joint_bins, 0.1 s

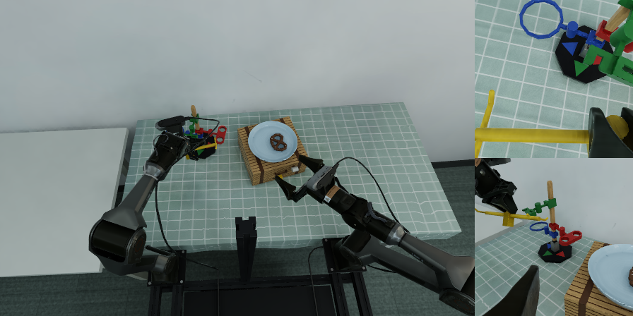R joints 42 42 -18 -1 -10 1, 204 -115 264, 75 64 -13, 64 -76 -8, 100. L joints -20 82 -66 14 51 -38, 341 206 214, 53 0 -85, 13 -99 8, 16. Camera -155 49 981, 50 -1 -87, -7 -100 -2

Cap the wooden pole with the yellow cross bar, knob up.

128 128 128 128 128 128 255 132 130 120 126 123 142 0
